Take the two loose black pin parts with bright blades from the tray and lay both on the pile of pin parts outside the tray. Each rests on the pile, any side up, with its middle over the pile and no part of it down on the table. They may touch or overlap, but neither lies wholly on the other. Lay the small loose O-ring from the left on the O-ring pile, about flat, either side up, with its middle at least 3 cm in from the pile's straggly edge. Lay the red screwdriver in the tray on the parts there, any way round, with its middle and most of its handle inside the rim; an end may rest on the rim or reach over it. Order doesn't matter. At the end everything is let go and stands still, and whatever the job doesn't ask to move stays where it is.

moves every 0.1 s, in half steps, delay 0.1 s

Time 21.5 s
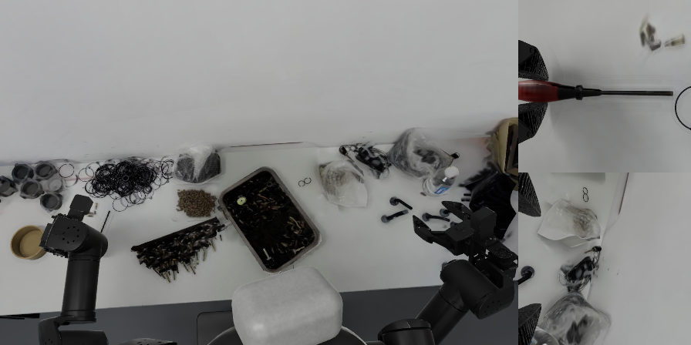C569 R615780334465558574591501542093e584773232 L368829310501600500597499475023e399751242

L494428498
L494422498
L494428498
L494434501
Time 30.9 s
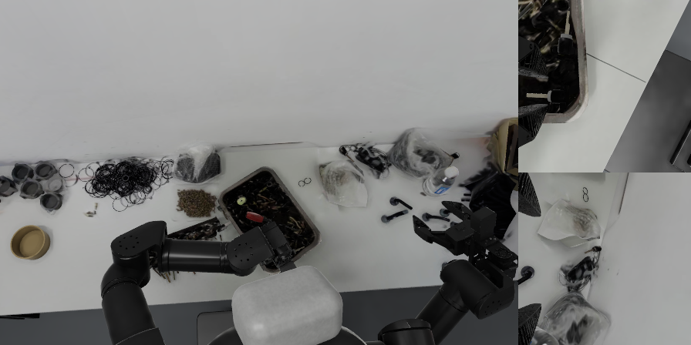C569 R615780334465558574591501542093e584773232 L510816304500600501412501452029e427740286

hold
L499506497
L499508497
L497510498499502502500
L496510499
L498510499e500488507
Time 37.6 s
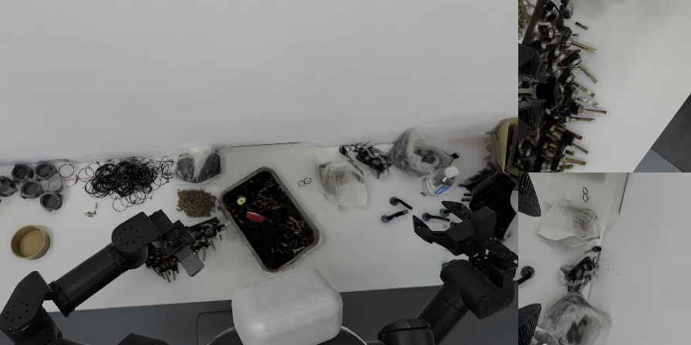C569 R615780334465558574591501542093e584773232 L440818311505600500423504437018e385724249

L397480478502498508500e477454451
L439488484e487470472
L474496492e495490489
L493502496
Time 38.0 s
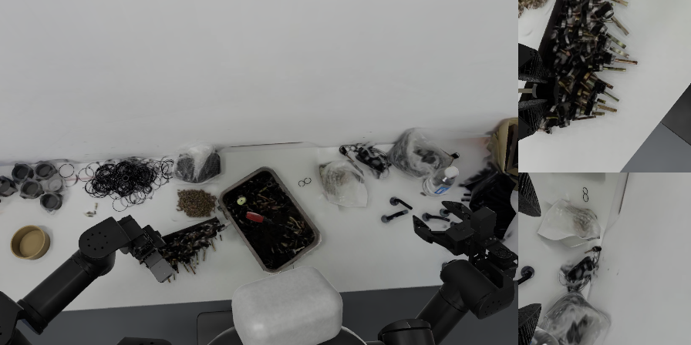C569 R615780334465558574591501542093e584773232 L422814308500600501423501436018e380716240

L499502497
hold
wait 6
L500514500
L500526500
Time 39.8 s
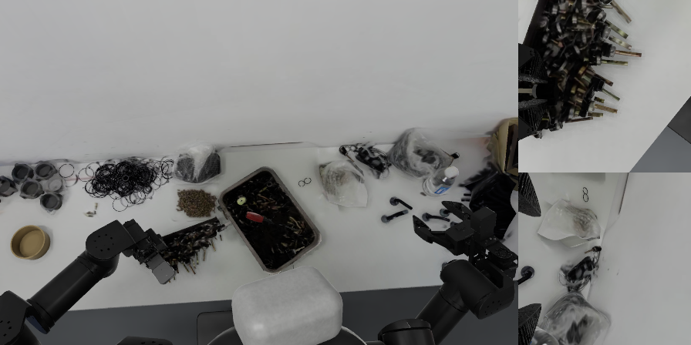C569 R615780334465558574591501542093e584773232 L421825308500600501423501436018e382720242

L502518497
L502518501
L503512499500500500521
L502506497498500499521
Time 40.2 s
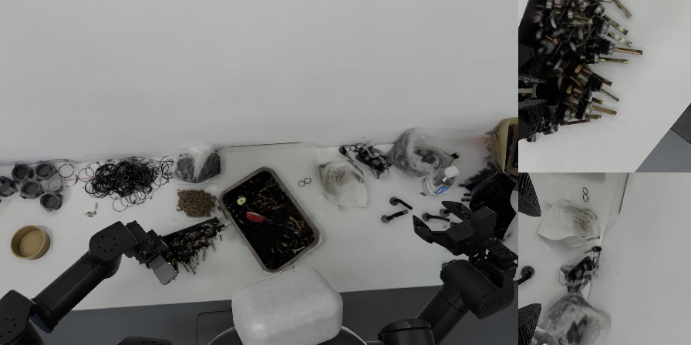C569 R615780334465558574591501542093e584773232 L421828307500600501424500436020e382722242

L501502498500500500516
L502500501500500500506
L503500499
hold
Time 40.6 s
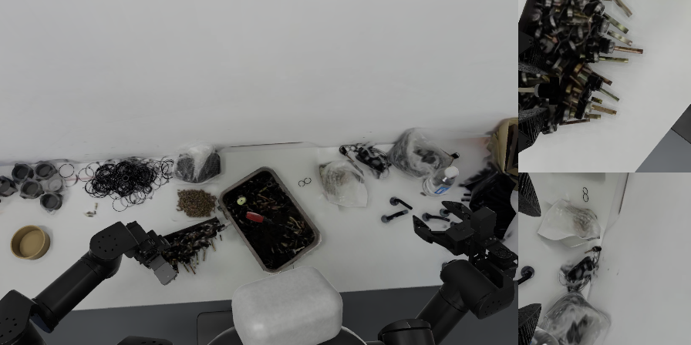C569 R615780334465558574591501542093e584773232 L421828307500600500424500435037e382722242

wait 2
L503486499
L503470499
L498448503
L497436505
L497434508
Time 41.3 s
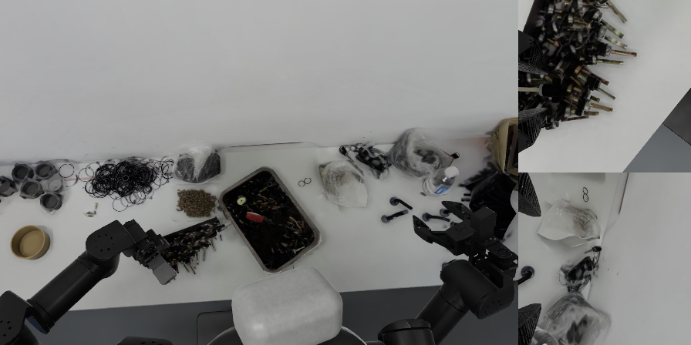C569 R615780334465558574591501542093e584773232 L422822306500600499424500435037e381719241

L498436506
L498460506
L497484505
hold
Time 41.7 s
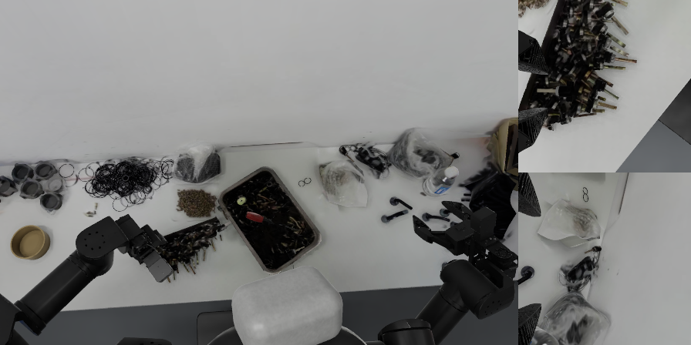C569 R615780334465558574591501542093e584773232 L422812307500600500424500435037e380715240

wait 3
L511502505e501506506
L540510512499500494500e508520520
L585520520498500489500e518540538
L623526528497500486500e529556557
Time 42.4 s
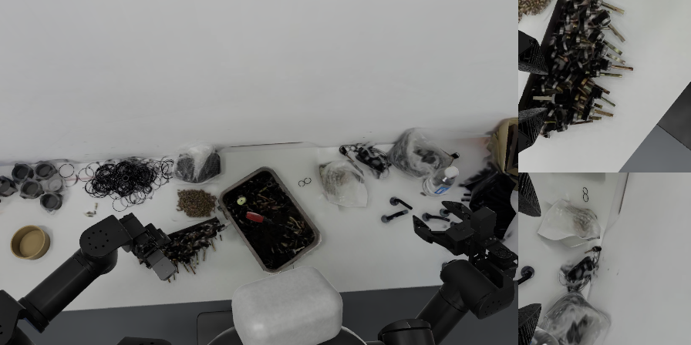C569 R615780334465558574591501542093e584773232 L427813309502600500424502435037e381717243

L659524531498504484500e543564576
L683518527497508483500e558562593
L700510519496514488500e576556607
L703502509497518493500e592544615
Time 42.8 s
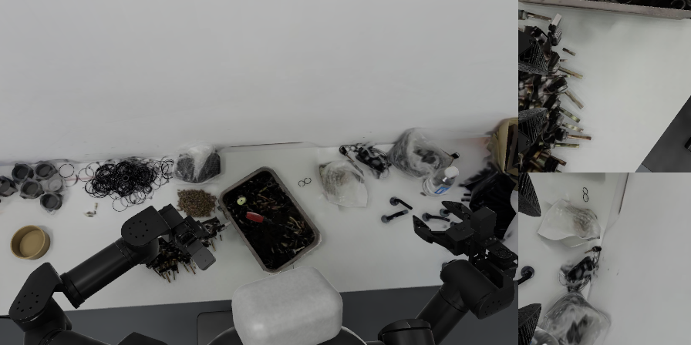C569 R615780334465558574591501542093e584773232 L459817314513599497423508437037e391729258

L698492494498520496500e603526616
L680486482499522504500e614510611
L655484475503524509500e618496601
L630486470506524513500e614482585
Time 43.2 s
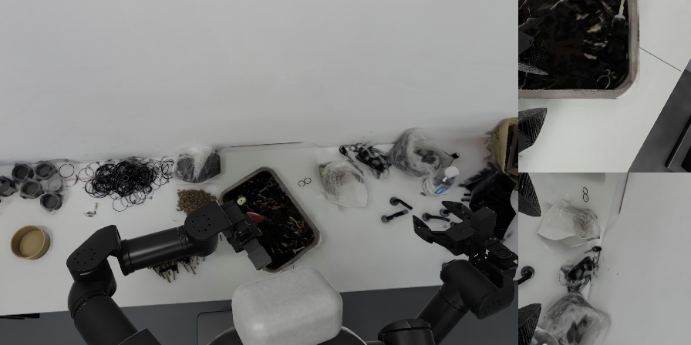C569 R615780334465558574591501542093e584773232 L497816313512599495415508447037e411734280

L600488472507520514500e605476569
L573492476507518514500e589474551
L547494483508514513500e568476535
L524498492506508509500e542484520
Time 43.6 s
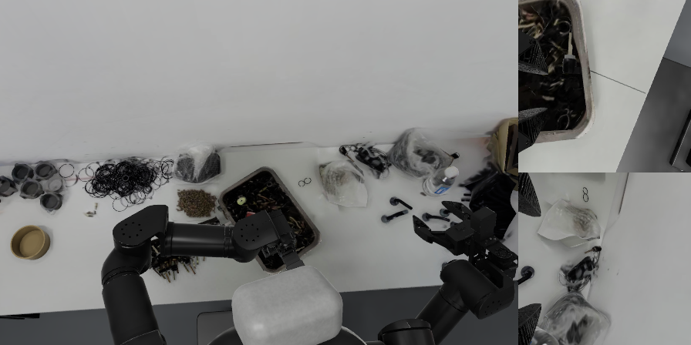C569 R615780334465558574591501542093e584773232 L515813308503600498409502459037e430730293

L508500496e516492508
hold
hold
hold
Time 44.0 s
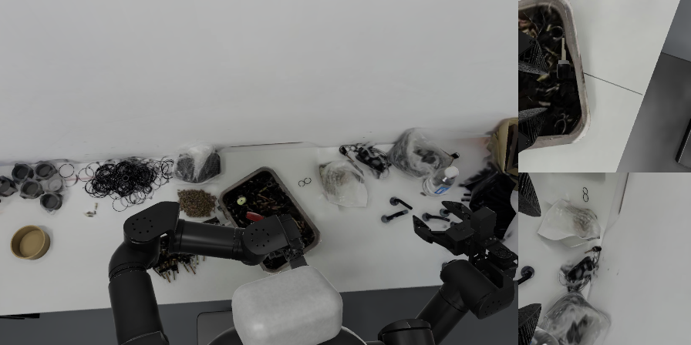C569 R615780334465558574591501542093e584773232 L517813307500600500408500461037e435728295

hold
L504502501
L506504502500498500500
L509506501
L506506499
L506508499
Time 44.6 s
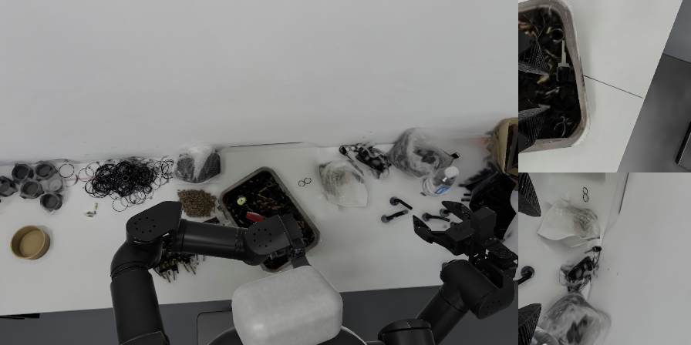C569 R615780334465558574591501542093e584773232 L518813307500600500408500461037e436728295

L507508500
L510508499500498500500
L506506499
L506508499
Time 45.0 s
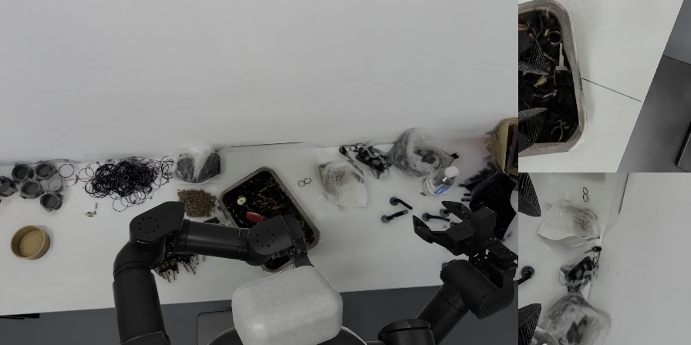C569 R615780334465558574591501542093e584773232 L520814307500600500408500460037e438729295

L507508500
L510508499498498499500
L507506500e503516492
L507506500e503518492
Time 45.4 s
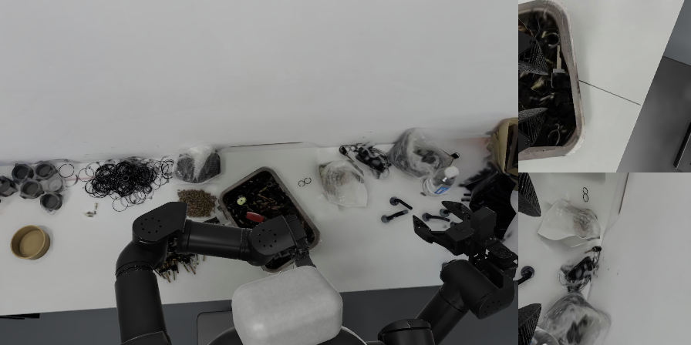C569 R615780334465558574591501542093e584773232 L521815307500600500409500459037e439730295

L508508498500498500500
L507508500
L506506499
L506506499
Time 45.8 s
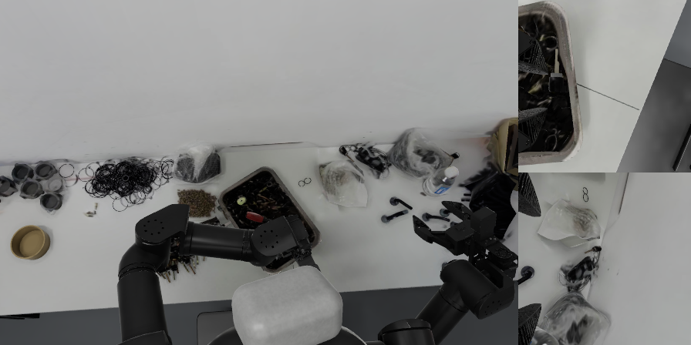C569 R615780334465558574591501542093e584773232 L522816308500600500409500458037e440732295

L507508500500498500500
L507508500
L506506499
L506506499
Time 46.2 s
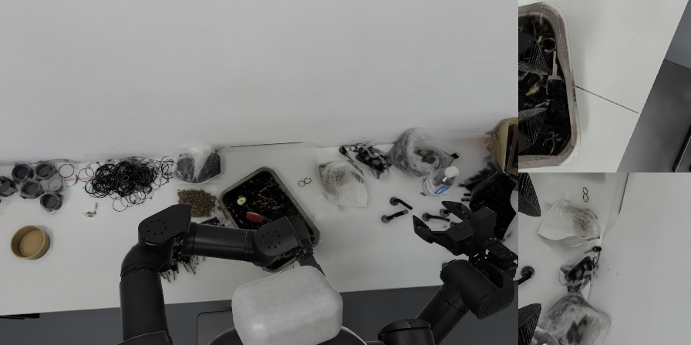C569 R615780334465558574591501542093e584773232 L523817308500600500409500458037e441733294

L507510500500498500500
L507510500e505518492
L506508499e501518491
L505508496
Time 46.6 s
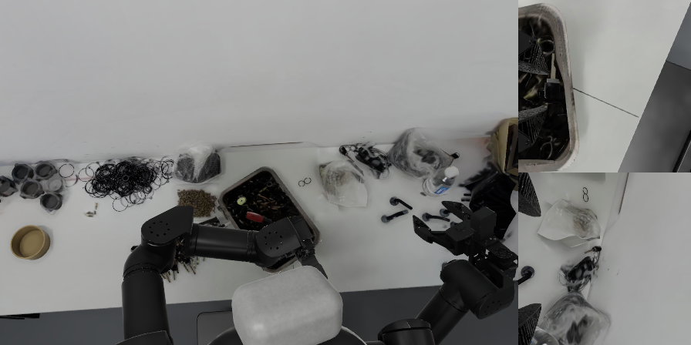C569 R615780334465558574591501542093e584773232 L524819308499600501410500457037e443734294

L504508501
L504508501498498499500
L503510499
L504510498
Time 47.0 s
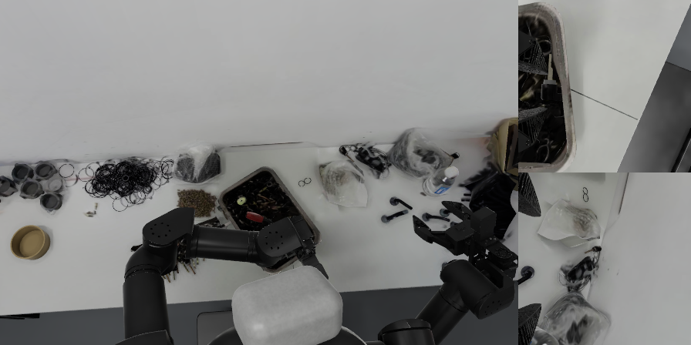C569 R615780334465558574591501542093e584773232 L525820308500600500410500456037e443736293

L502510497
L501512498
L501512498
L501512498
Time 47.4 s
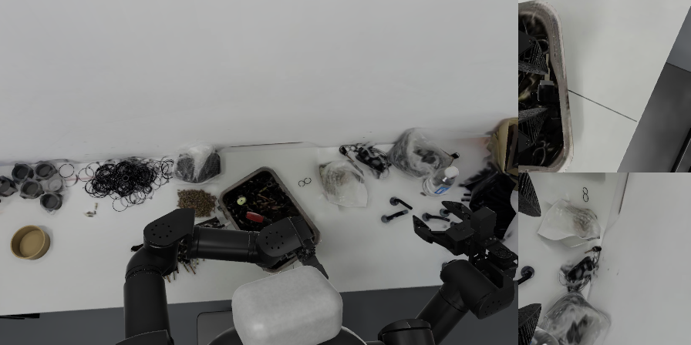C569 R615780334465558574591501542093e584773232 L525821308500600500410500456037e443736293

L501508498e498514492
L499506497e497512493
L499504497
hold
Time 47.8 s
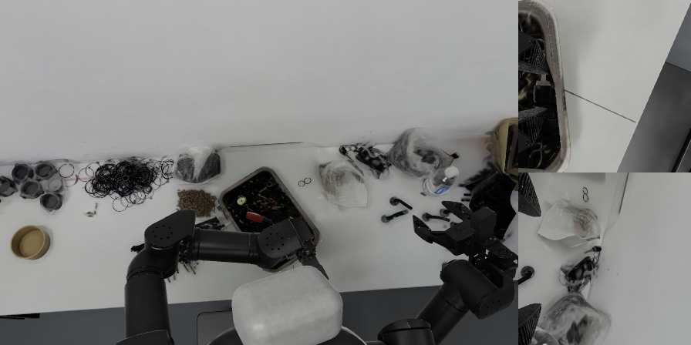C569 R615780334465558574591501542093e584773232 L525823308500600500410500456037e444738292

hold
L499502502500500500494
L499502502500500500494
L498500499500500500488
L498500499500500500488
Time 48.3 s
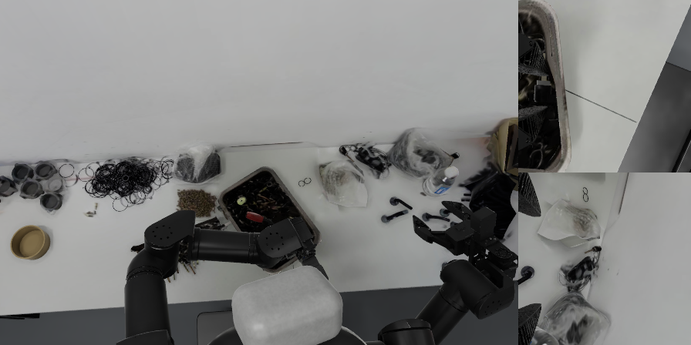C569 R615780334465558574591501542093e584773232 L525823308500600500410500456032e444738292

L500500500500500500488
L500502500500500500488
L500502500500500500488
L499500502500500500494
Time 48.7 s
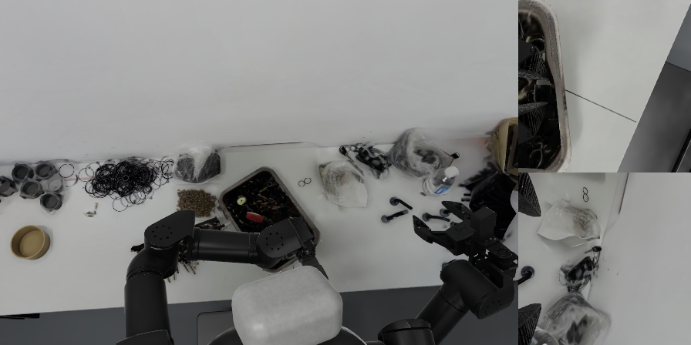C569 R615780334465558574591501542093e584773232 L525823308500600500410500457024e443738292

L499500502500500500494
L497486501500500500494
L497472501500500500504
L499454502
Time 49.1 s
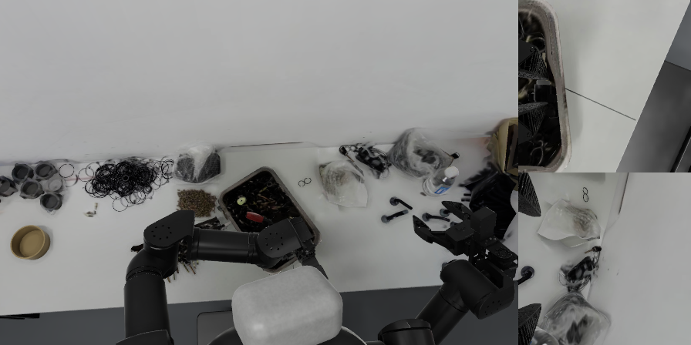C569 R615780334465558574591501542093e584773232 L525821307500600499410499457024e443737292

L499444502
L498442503
L498442503
L498466503
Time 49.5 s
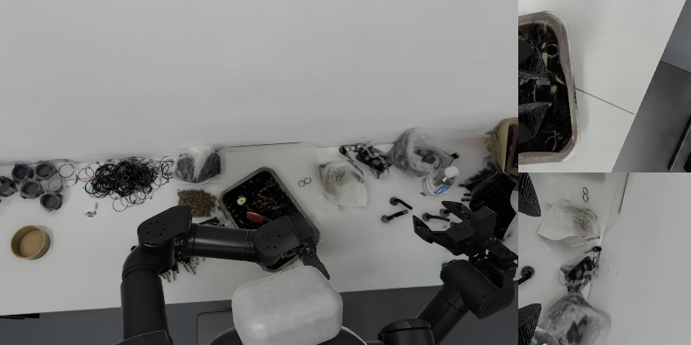C569 R615780334465558574591501542093e584773232 L524811307499600499410499457024e441734294

L501486503
hold
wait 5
L498500503499498497500e492504497
L487502508497496493500e474514488
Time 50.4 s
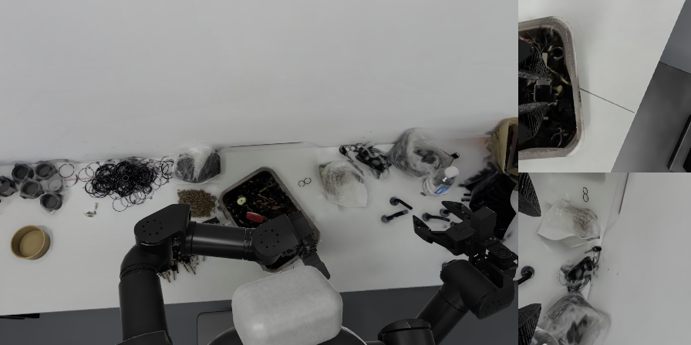C569 R615780334465558574591501542093e584773232 L524808308500600500410500456024e440733294

L471506515493494488500e451528473
L450508522491492485500e428538457
L424512532489488483500e410542441
L392518537493484486500e399540424
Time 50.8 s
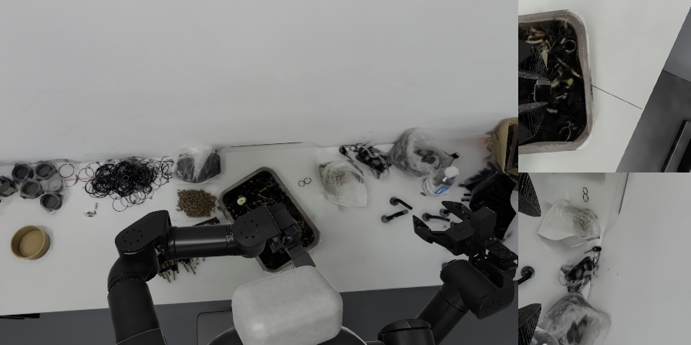C569 R615780334465558574591501542093e584773232 L517809311509600495412505453024e429737288

L359524539496482488500e390530409
L327526530499484494500e388516398
L302524521503486502500e391498393
L295518506504490508500e402482395
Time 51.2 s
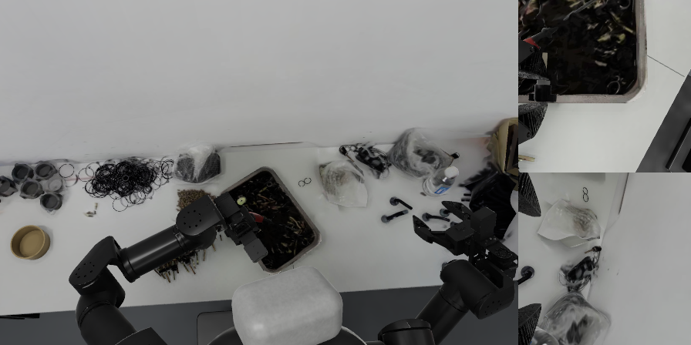C569 R615780334465558574591501542093e584773232 L492812318515599494416510446024e410743273

L298510494506494513500e415468403
L312500487506496516500e429460415
L343494481503500517500e445458430
L382490482503502514500e463464451
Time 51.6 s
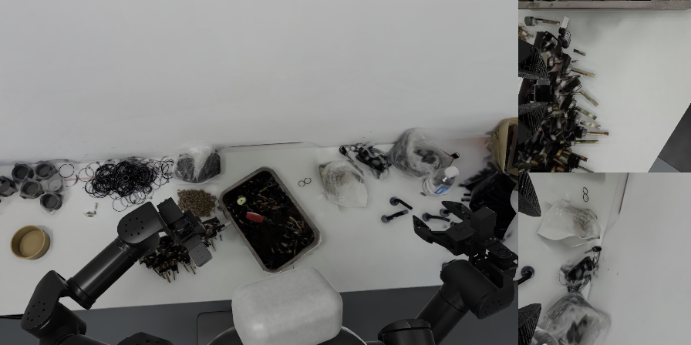C569 R615780334465558574591501542093e584773232 L448814317506600499418504443024e392736252

L429494487502502508500e478478471
L471498493e492490487
L495502497
hold
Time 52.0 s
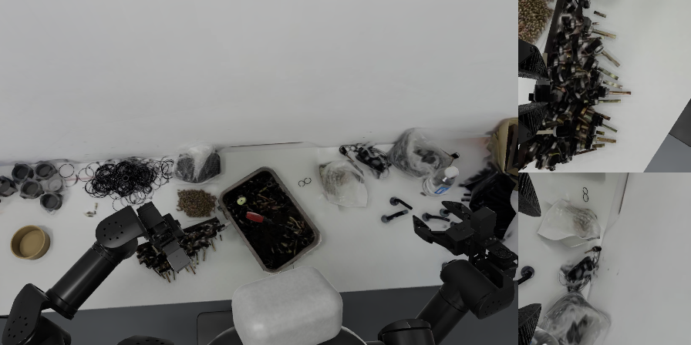C569 R615780334465558574591501542093e584773232 L435812315500600500417500444024e387732247

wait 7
L501512498
L501524498
L504526498
L504526498
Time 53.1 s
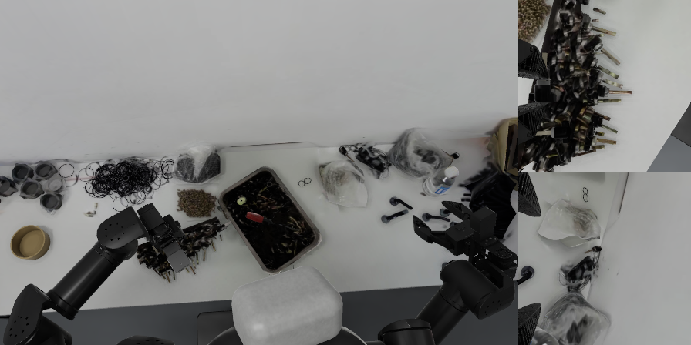C569 R615780334465558574591501542093e584773232 L435815315500600500417500444024e387733246

L503528499
L504530498
L504522498
L504522498
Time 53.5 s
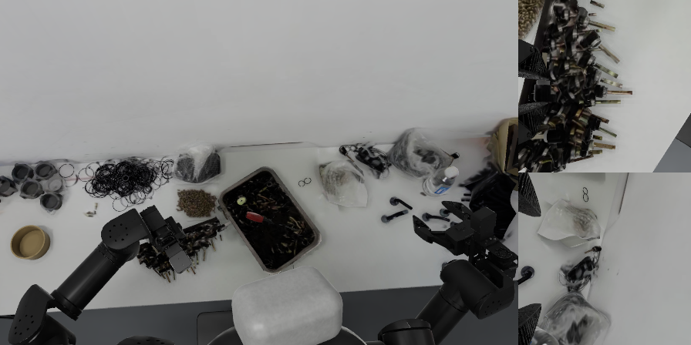C569 R615780334465558574591501542093e584773232 L435821315500600500417500444024e389735247

L503528499
L504524498
L504518498
L504516501
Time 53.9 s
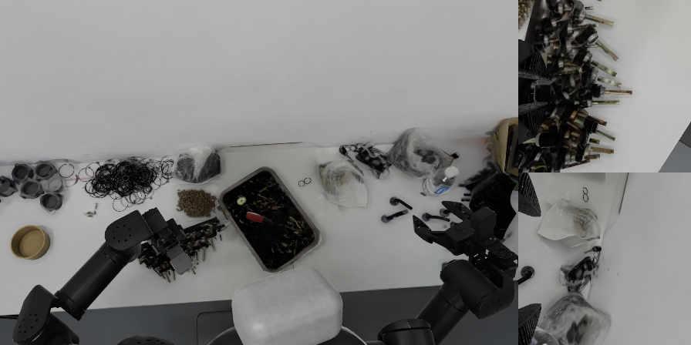C569 R615780334465558574591501542093e584773232 L435825315500600500417500444024e390736247

L503510499500500500515
L503504499500500500515
L503500499500500500511
hold
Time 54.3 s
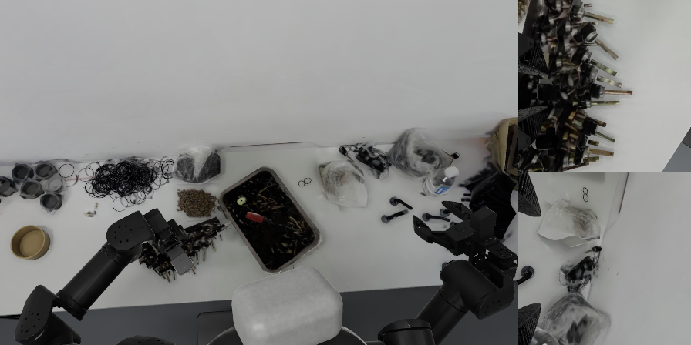C569 R615780334465558574591501542093e584773232 L435827315500600500417500444035e390737247

hold
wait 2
L503480499
L503462499
L498436506502500501528
